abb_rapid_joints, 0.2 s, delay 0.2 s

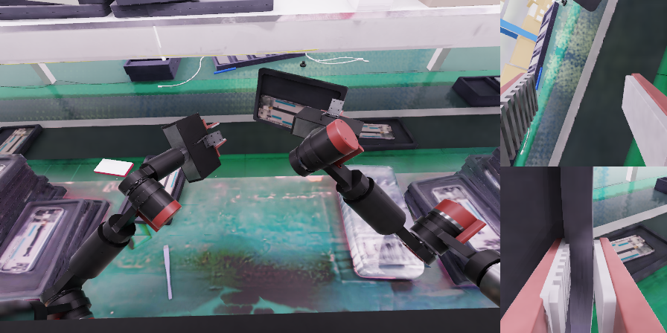R joints 150 -98 -134 -84 -33 104 53, 614 -225 230, 82 -48 -31, -51 -86 1, 11. L joints -106 -93 143 -113 22 67 27, 602 95 190, 84 -39 -38, -51 -33 -79, 43. Torso joints 485. Base. Head 0 50. Camera 106 1 628, 65 1 -76, -2 -100 -3
T_ROB_R: MoveAbsJ [150.3,-97.7,-134.4,-84.4,-32.6,103.8,53.5], vmax, fine, tool0;
T_ROB_R: g_MoveTo 10.7;
T_ROB_L: MoveAbsJ [-106.3,-93.0,143.5,-113.4,22.4,66.6,27.5], vmax, fine, tool0;
T_ROB_L: g_MoveTo 43.1;
Set_torso [485.0];
Set_base [0.0,0.0,0.0];
Set_head [0.0,49.9];

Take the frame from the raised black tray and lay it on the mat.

T_ROB_R: g_MoveTo 4.0;
T_ROB_L: MoveAbsJ [-114.5,-105.7,145.1,-94.1,22.8,62.1,48.0], vmax, fine, tool0;
T_ROB_L: g_MoveTo 42.8;
Set_base [0.0,0.0,0.1];
